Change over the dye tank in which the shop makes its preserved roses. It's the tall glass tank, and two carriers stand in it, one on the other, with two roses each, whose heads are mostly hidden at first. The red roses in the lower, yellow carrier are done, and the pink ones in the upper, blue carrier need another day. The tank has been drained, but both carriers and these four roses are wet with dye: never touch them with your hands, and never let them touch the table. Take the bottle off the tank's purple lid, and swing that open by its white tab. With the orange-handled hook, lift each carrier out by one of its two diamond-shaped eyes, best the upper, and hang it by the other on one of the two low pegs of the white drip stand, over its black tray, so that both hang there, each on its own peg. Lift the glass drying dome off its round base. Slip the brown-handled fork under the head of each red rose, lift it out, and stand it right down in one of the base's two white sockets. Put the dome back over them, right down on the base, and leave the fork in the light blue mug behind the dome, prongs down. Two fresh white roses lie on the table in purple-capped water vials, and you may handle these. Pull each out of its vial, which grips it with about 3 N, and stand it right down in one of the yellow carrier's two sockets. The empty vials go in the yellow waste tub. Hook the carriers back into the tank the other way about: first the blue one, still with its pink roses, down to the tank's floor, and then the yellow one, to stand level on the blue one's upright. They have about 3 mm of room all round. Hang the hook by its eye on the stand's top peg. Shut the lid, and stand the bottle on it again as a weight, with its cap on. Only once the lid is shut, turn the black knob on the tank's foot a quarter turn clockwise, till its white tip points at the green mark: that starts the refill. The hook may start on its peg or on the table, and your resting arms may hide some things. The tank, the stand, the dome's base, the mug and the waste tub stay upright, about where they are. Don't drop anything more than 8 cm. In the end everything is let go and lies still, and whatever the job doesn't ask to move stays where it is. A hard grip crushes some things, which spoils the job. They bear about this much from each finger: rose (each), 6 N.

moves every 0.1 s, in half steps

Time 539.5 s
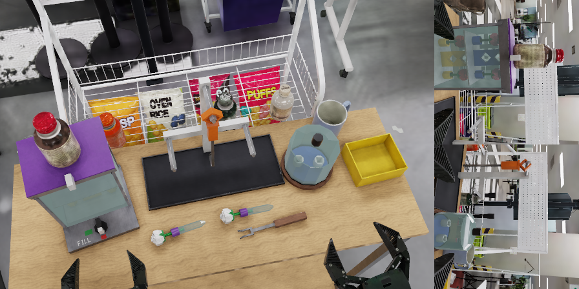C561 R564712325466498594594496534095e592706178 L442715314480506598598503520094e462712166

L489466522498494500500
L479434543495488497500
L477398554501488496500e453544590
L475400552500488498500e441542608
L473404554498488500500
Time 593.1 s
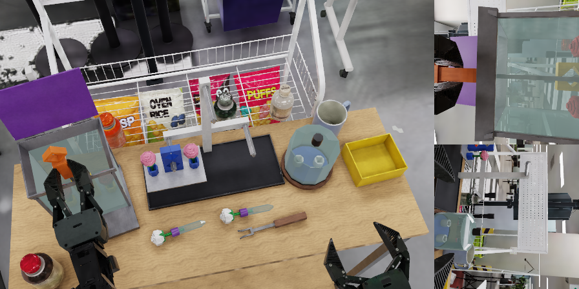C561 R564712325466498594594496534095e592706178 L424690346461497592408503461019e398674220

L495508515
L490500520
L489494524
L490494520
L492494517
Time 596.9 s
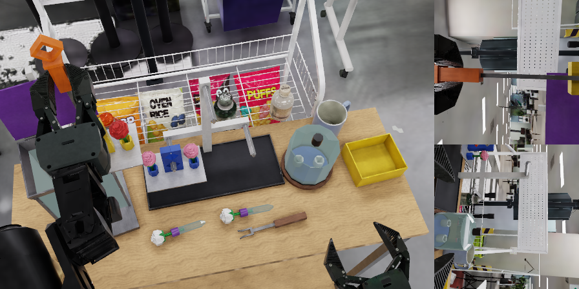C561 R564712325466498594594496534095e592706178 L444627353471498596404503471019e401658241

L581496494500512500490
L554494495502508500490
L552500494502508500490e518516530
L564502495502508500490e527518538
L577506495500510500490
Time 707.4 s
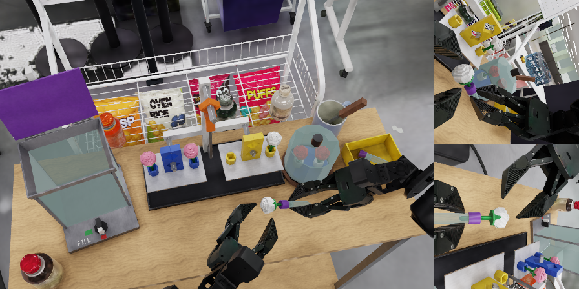C561 R541736340418557496487489598015e633686267 L526727334550531581575530441044e435716223

L512514523
L513510517
L506506509
L505504507
L506506509
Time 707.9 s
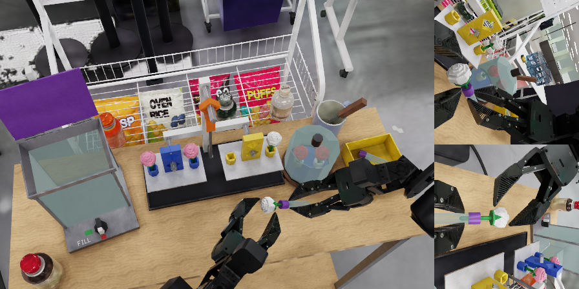C561 R541736340418557496487489598015e633686267 L528729338551531581575530441044e437717226

L508506512
L508506512
L508504512
L507504507
L501502504500502498489
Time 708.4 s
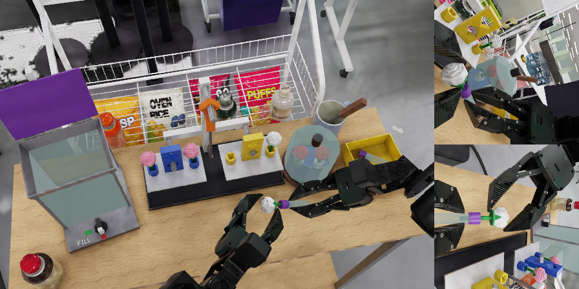C561 R541736340418557496487489598015e633686267 L530729340551531580575530441043e439717228

L500502500500502498488
L498504500500500500491
hold
hold
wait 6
L500500500500500500506
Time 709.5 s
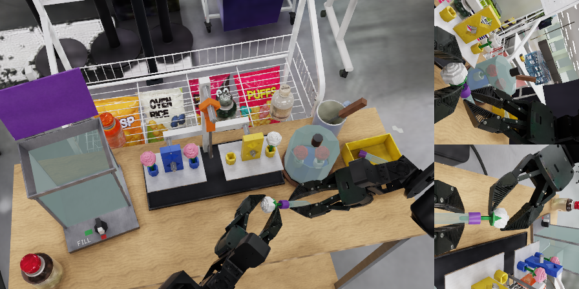C561 R541736340418557496487489598015e633686267 L530730340551530580575530441034e439717228

L500500500500500500506
L500500500500500500505
hold
hold
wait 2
L500498500500500500493
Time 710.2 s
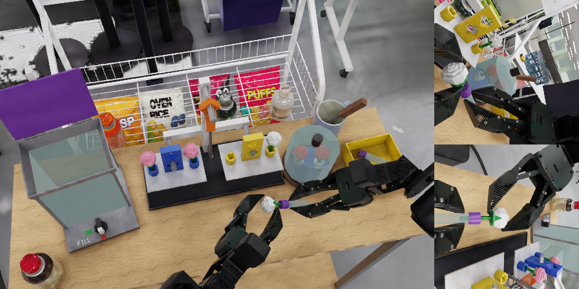C561 R541736340418557496487489598015e633686267 L530730340551530580575530441039e439717228

L500500500500500500493
L500498500500500500494
hold
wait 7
L490494500
L482490498
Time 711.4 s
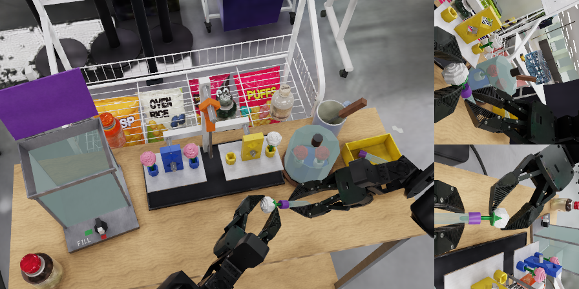C561 R541735340418557496487488598015e633686267 L529729340552530580575530441034e438717227

L472488496
R502504502 L470488496
L474490497
L480492496
L484494497
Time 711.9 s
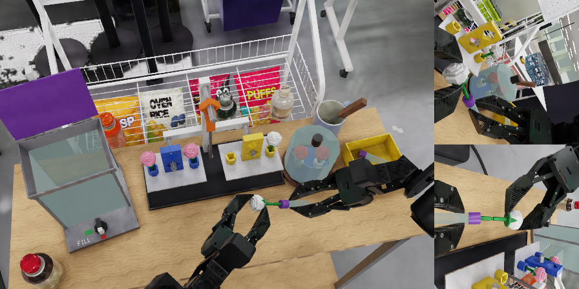C561 R541736340418557496487488598015e633686267 L523726339551530580575530441034e434715225

L486494497
L489496496
L487496495
L489498496
L492498498
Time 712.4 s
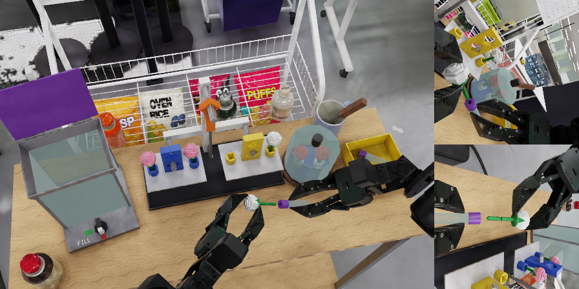C561 R541736340418557496487488598015e633686267 L520725339551530580575530441034e431714224

hold
hold
hold
hold
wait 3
R531494498498510491490 L496498509498500512500
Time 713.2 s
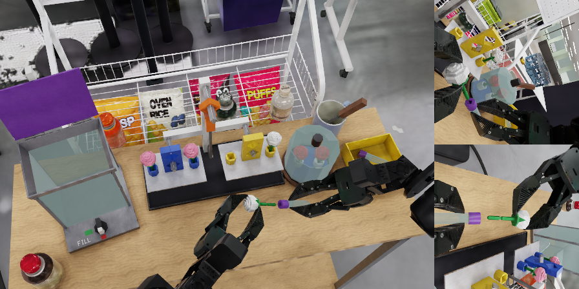C561 R542736340419558497488489599015e634685266 L519726338551532580574531441034e431713225

R560490498495518485490 L492494517497500524500
R564486499495518483490 L498480522501500525500
R560486498495516483490 L498482520499500524500
R566484497493518482490 L498486520497502526500
R563484501495518485490 L498482522499502524500
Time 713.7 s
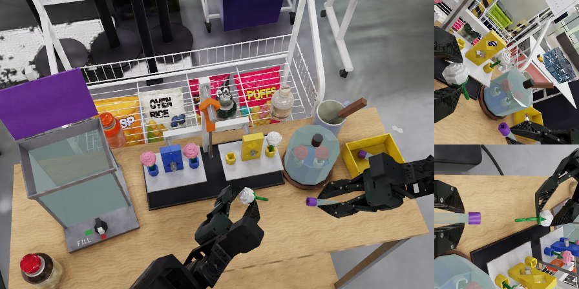C561 R558733340429570506504496600015e643674261 L517724343542546579566545439034e433709239

R561486502495518483490 L496484522499500526500
R567488501494520480490 L493488523498500530500
R558486506495516485490 L493486523499500524500
R553490521497514487490 L493488523499500524500
R556496534495516485490 L491490525496500530500
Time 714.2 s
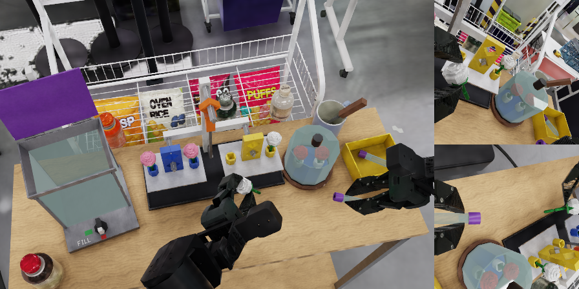C561 R574731343442580512519499598015e646667259 L515722347530557577553557437034e437700255

R548496532497514487490 L493486523497500526500
R533502539498510491490 L493488523500500522500
R534510554496510491490 L492494521497500524500
R532512564496512491490 L491492525497500526500
R520504541499508494490 L489486522501498516500
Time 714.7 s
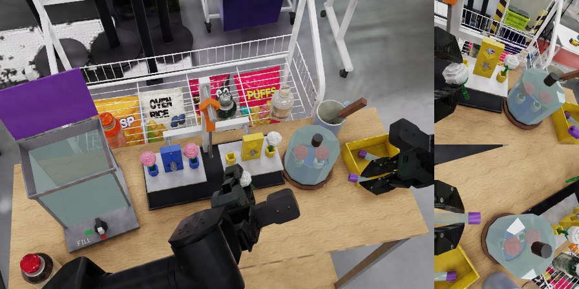C561 R583733354451586515529500596015e641671266 L514721352518564575541564435034e441686269

R520504541499508494490 L486484528503498517500
R530510553498510491490e466522538 L489494524500498522500
R530512563495510493490e458522546 L487488532499498526500
R520506543496508497490 L486488528500498518500
R523512546499508494490 L485492532500498518500
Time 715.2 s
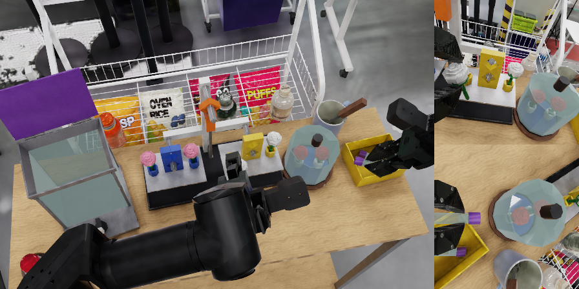C561 R590736367458589516536500593015e633674275 L512719357506567574530569434034e445670278

R528522551498510491490 L486498536497500524500
R524526552495510493490 L488490540499500524500e539420526
R516512530497506495490 L489490526501498515500e522440515
R508520512 L485492534502498511500
R505530507500502498490 L488498538500498512500
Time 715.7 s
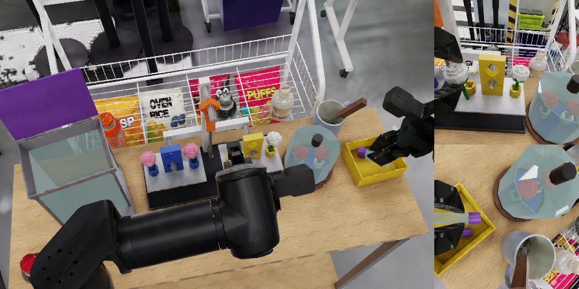C561 R594741375463591516541500591015e626675281 L510719364497569572519571432034e452656282

R504536503499504496490 L488496538500498512500
R502528500 L489496533500500508500
R504522503 L488496528503500507500e518464504
R504520503 L491496523503498507500e520466504
R502518500500502498490 L493492523503498507500
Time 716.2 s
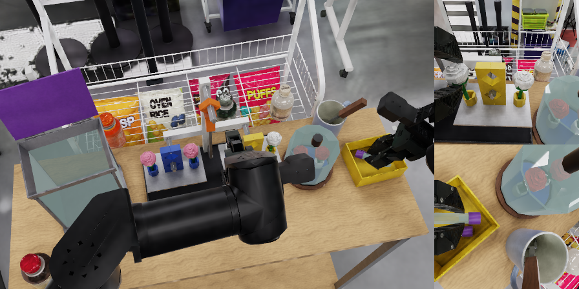C561 R595747376465592517542500591015e624677282 L509720370492570571514572432034e457649284

R502516500 L494494521501500506500
R500516500 L494496521
R502516502498500498490 L494494521501500504500
R502512500498500498514 L495496513
R498502500500500500512 L496492507
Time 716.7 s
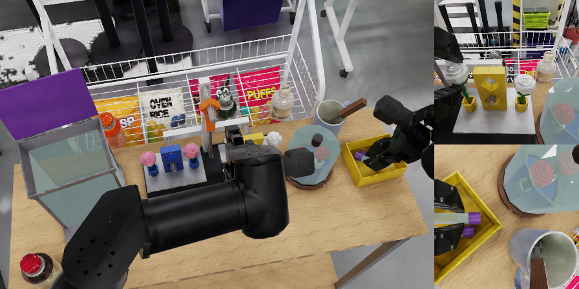C561 R595750376466593516543500590019e623678282 L508720373490570571512572431034e460647284

R500498500500500500510 L497494505
L497494504
L499496504
L499496504
L499496504
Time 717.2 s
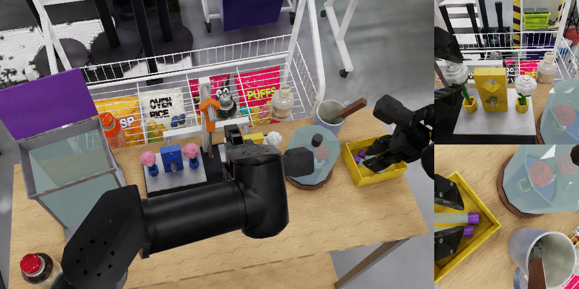C561 R595750376466593516543500590026e623678282 L508720373490570571512572431034e460647284

L500496502
hold
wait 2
R503476496 L500508500
R501450494 L500516500502498500500
R498438498 L498524498
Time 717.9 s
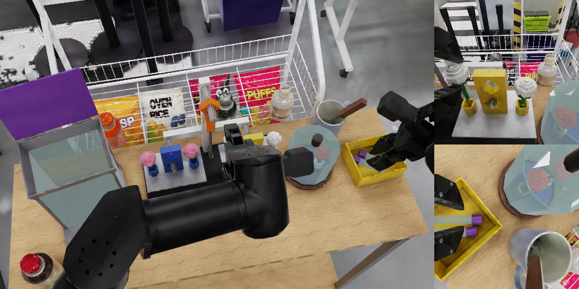C561 R595744375467593515543501590026e625676282 L508721374489568572512573433034e460648284

R496448499 L499526496
R498460498 L498518498
R498476500 L500514498
R498478500 L500512498
R498478500 L500512500
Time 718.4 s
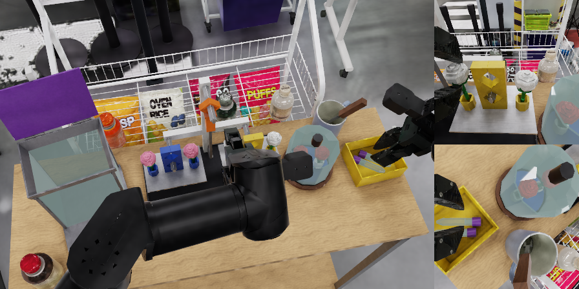C561 R595737374466593516543500590026e627673281 L508724373489568572512573433034e461650284

R500476502 L498514500
R498480500 L500512498e502496500
R500482500 L500512498e504494501
R500484500 L498506502
R500484500 L498506500
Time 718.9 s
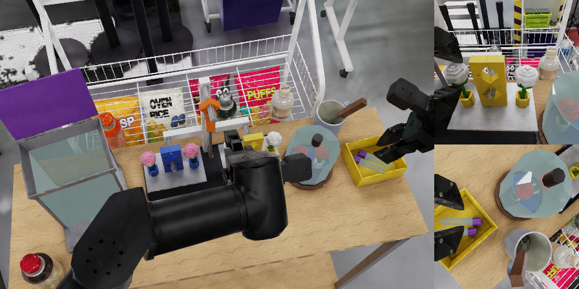C561 R595732373466593516543500590026e628671281 L508726373489568572512573433034e461650284

R498488500 L498506500
R498494500 L500506498500500500512
L498506498498500500512
L498506498498500500510
hold
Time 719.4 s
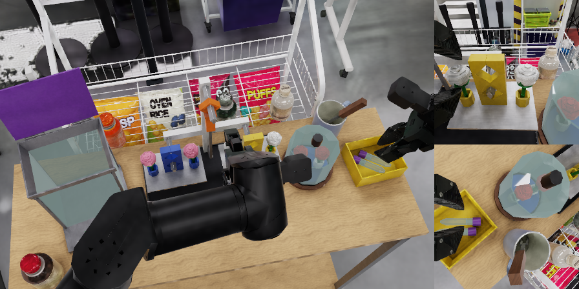C561 R595731373466593516543500590026e628671281 L508726373489569572512573432044e461650284

hold
hold
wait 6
R489490482507508507500 L504480478
R477480461513514515500 L507458456502502502500
R478478457513512515500 L514450454502504502500
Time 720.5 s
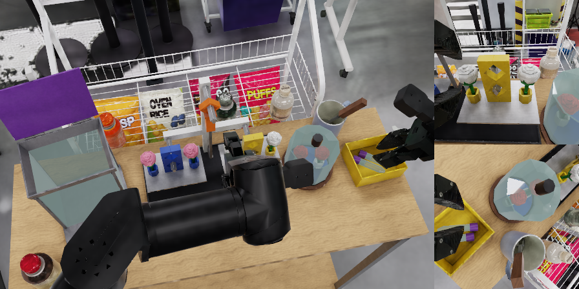C561 R593729369461589524550498587026e634672274 L507722368488568572511573433045e459648284

R471478451515512517500 L511460466504512509500
R468474445516518520500 L503466474509516516500
R482480458512512513500 L501478484507512514500e503460496
R480480457512510513500 L501482486507514516500e507452497
R474476448517518518500 L496474491512518523500
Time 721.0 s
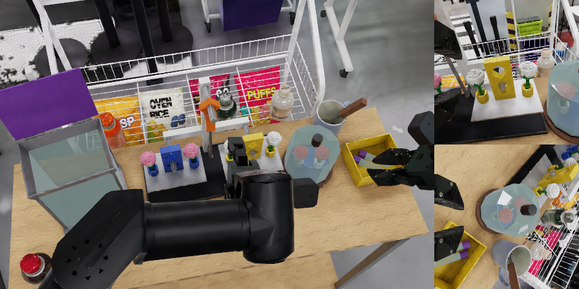C561 R586723357453578541561496579026e643677258 L508715363488562577494577437045e458640283

R482482458512514513500 L500484490507516516500
R481482455511512515500 L500486490507516516500
R474474450517516518500 L496482491510518522500
R480482457511512515500e480568439 L498488489507516518500e511462494
R480480457511514515500e470570439 L498486489507516518500e512460492
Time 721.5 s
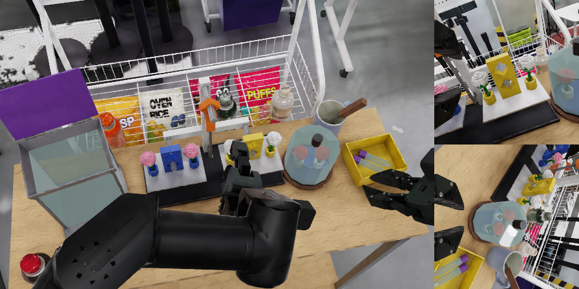C561 R580718346450567555572496570026e641690240 L507713360491556582474578444045e459633282

R474470450516518520500 L493478493512518523500
R476480456511512515500 L498488489509516518500
R482478460514514513500 L496488491509514518500
R475472452517518518500 L498482491510518522500
R476482456511514517500 L500488492507514518500
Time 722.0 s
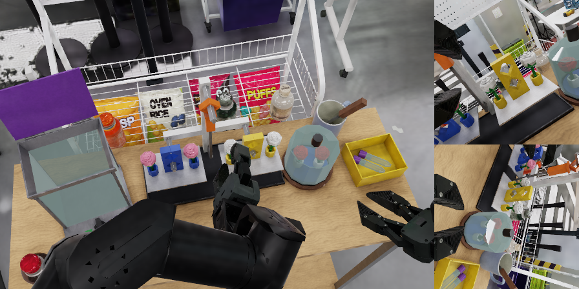C561 R574713334450552569581500559026e631705223 L506709359494547588453576455045e462627281

R491488482507506507500e493502464 L495488493506514520500
R500494498e515486487 L495484493509516526500
R506502501 L493482493510516533500
L491488492510516533500
R502498502 L490496490508514532500
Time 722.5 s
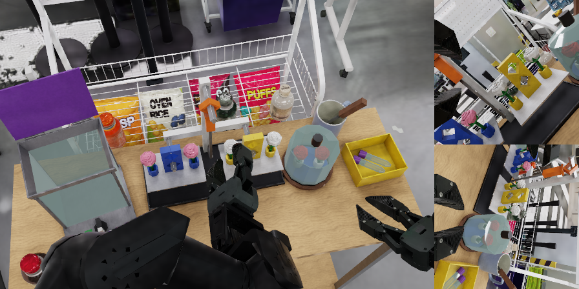C561 R573712333450549571582500558026e630705218 L504704358495538593430565470045e463626281

R502498502 L489494492508510532500
R502498502 L487496493505508534500
R502498502e512490502 L484490499509506537500
Re514488503 L483488505510502539500
L478492506512500543500
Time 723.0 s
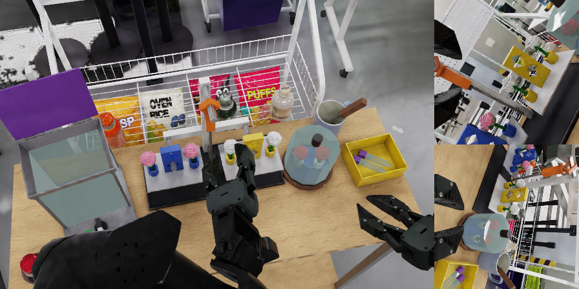C561 R574712333450549571582500557026e631704218 L504701359493531595414547478045e461630281

L475490511514500550500e484532507
L472486515515498554500e487526505
L470484516514496550500
L478486518511496535500
L493488513507498524500
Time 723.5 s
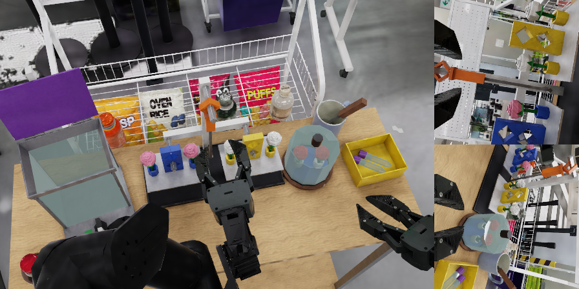C561 R574712333450549571582500557026e631704217 L499699361483518597403515480045e459634282

L494490511506498522500
Re509492504 L496490509505500524500
Re510490502 L496490509505500524500e492508500
L499494506503500513500e492508500
hold
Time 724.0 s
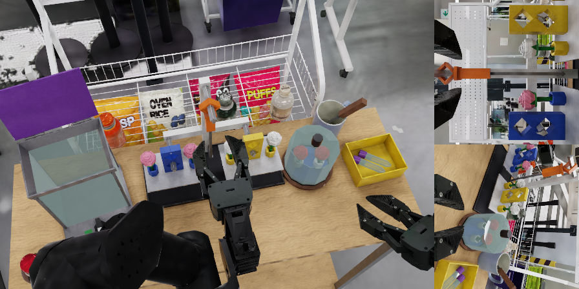C561 R574712333450549571582500557026e632703217 L498697363480511597402500480045e458635282

hold
hold
hold
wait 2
Le476518499
Le451536498
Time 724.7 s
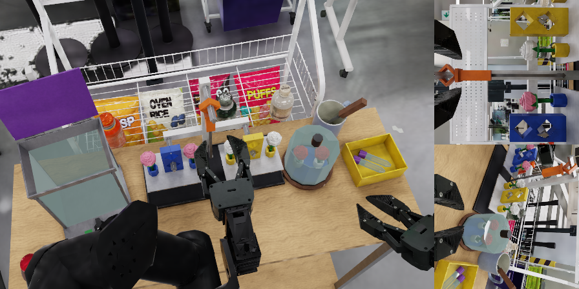C561 R574712333450549571582500557026e633703217 L498697363480511597402499480045e455637282

L496502501e444546495
Le444550493
L496496501e441558488
L491496502e438566483
L489494502e439572479
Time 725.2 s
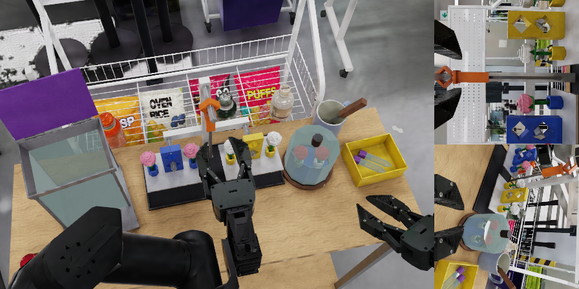C561 R574712333450549571582500557026e633703217 L500698363481512597402500481045e445648280

L487494503e442578476
L487492503e446582473
L485494503e451584470
L485494505e458586467
L485496503e463590464
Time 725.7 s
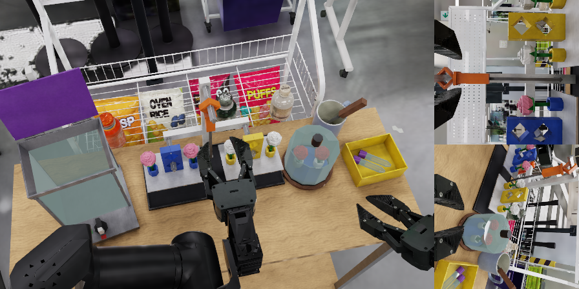C561 R574712333450549571582500557026e633703217 L500697363481512598402501481045e436663276

L483496503e469592461
L481496504e476590458
L478496506e483590456
L479498504e489592453
L479500504e495584454
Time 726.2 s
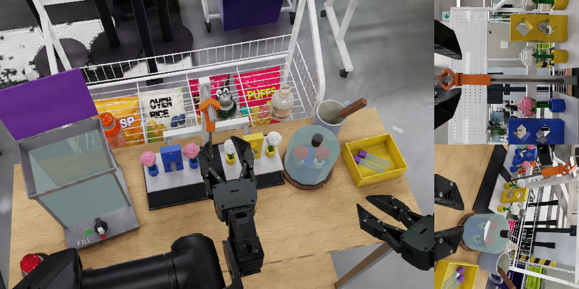C561 R574712333450549571582500557026e633703217 L501697363482511598402501482045e433678269

L477502503
L479500504
L485500503
L491500502
L494500501
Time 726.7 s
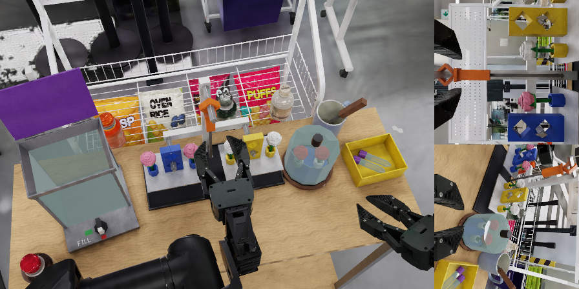C561 R574712333450549571582500557026e633703217 L498697363480511597402500480045e433684266

L496498501
hold
hold
hold
hold
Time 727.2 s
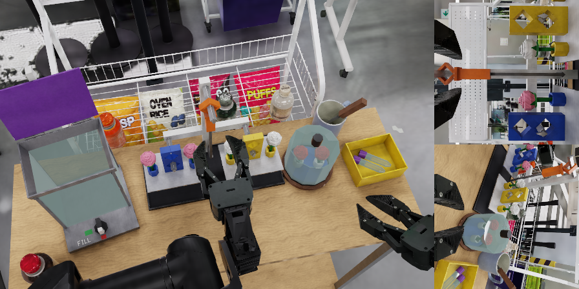C561 R574712333450549571582500557026e633703217 L498697363480511597402500480045e433685265

hold
L494502521
L490504539
L485502542
L490498527
L491496523
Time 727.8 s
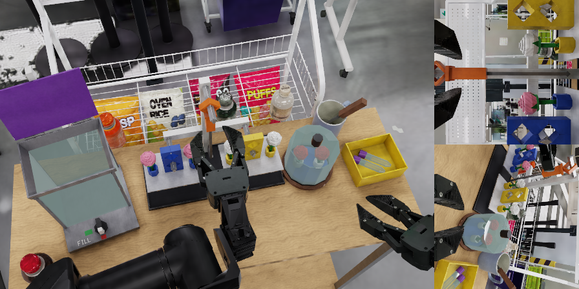C561 R574712333450549571582500557026e633703217 L496698370480511597402500480045e434685266

L493498523
L493496523
L494498519
L494498517502498498500
L494498517
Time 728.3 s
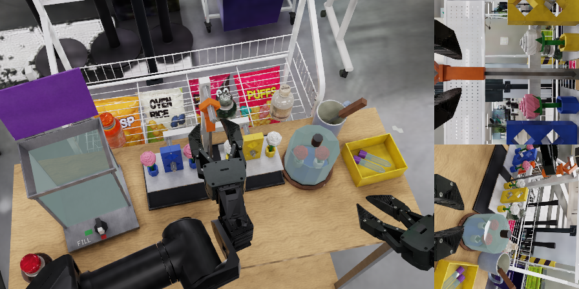C561 R574712333450549571582500557026e633703217 L495698375480510597402500480045e435684267

L494500517
L493500515
L496498509500500500463
L499496504500500500463
L499496504500498500472
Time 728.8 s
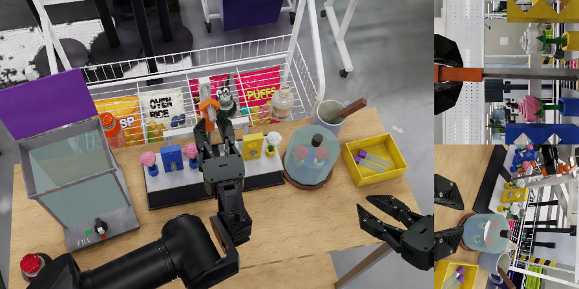C561 R574712333450549571582500557026e633703217 L495698377480510597402500480019e435684268

L497498504500498500490
L498496502500500500489
L498496502500500500489
hold
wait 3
L502490500503502496490
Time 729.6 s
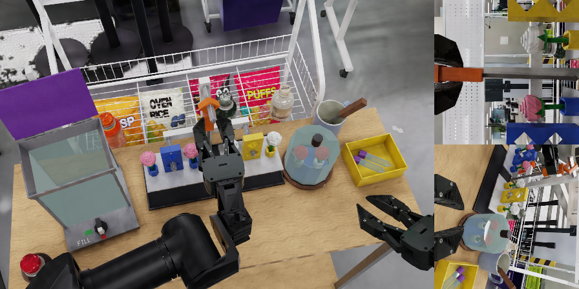C561 R574712333450549571582500557026e633703217 L495698377480510597402501480020e435684268

L506482501503504495490
L508486481
L512494460
L514500454
L512504460
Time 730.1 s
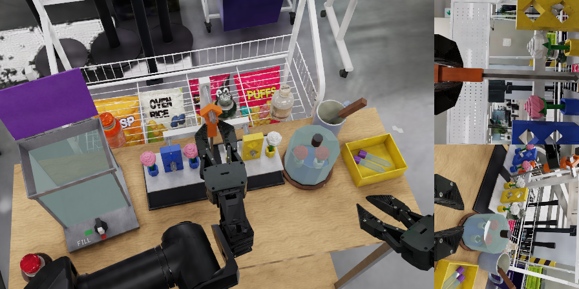C561 R574712333450549571582500557026e633703217 L496695371481509598402503481020e433684266

L509504467
L510506469
L511506467
L512504464
L510486463
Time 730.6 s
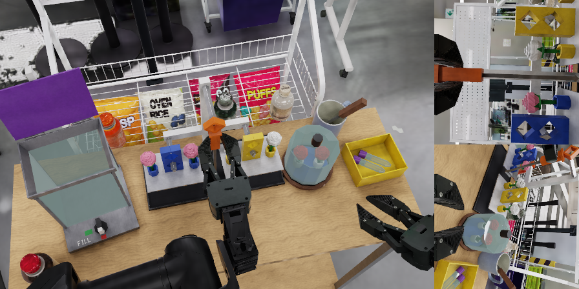C561 R574712333450549571582500557026e633703217 L498695363481510598402503481020e432684265

L510468463
L509424477
L506392491
L486384497
L472400498
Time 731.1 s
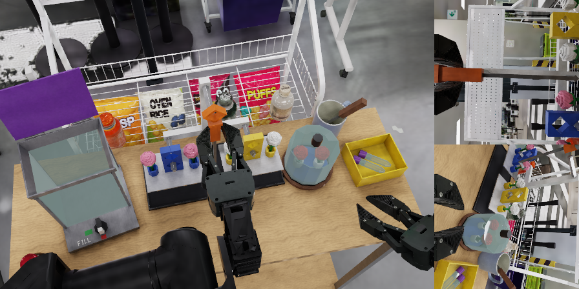C561 R574712333450549571582500557026e633703217 L497675359481511598402503481020e428676267

L451432498
L443454499
L445476499e459490469
L468480497e477498481
L473498490
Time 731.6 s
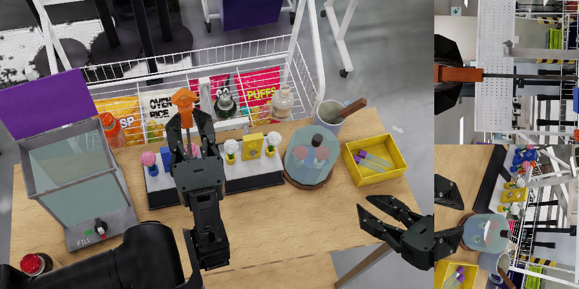C561 R574712333450549571582500557026e633703217 L484666359481509598402503481020e419670262

L474508487
L474508487
L482504488
L486506491
L487506493
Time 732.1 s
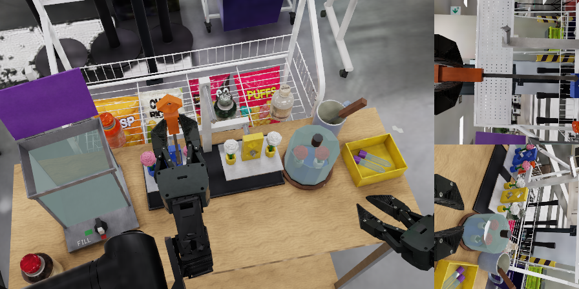C561 R574712333450549571582500557026e633703217 L478667357481510598402502481020e414670257

L487504493
L489504492
L489504492
L491504494
L496502497
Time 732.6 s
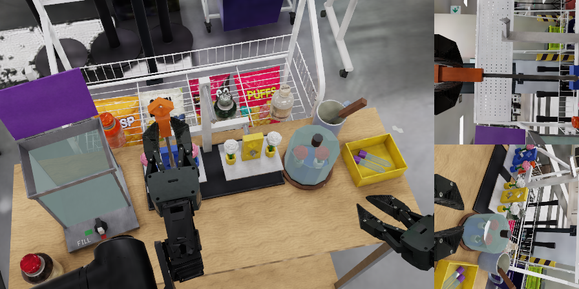C561 R574712333450549571582500557026e633703217 L475667355481509598402502481020e411670254

L503504496
L503504496
L502504498
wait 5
L500530502500498500490
L499560504500494500490
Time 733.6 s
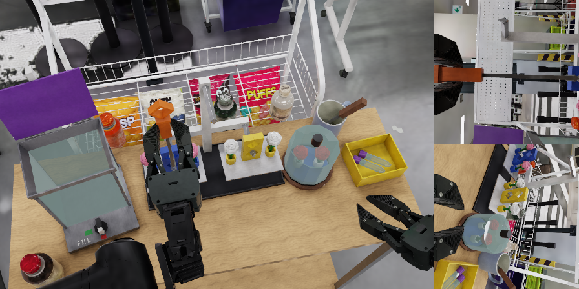C561 R574712333450549571582500557026e633703217 L475670355480509598402503480020e412671253

L501562504496496501490
L500540502
L498526502
L496522509
L494508517
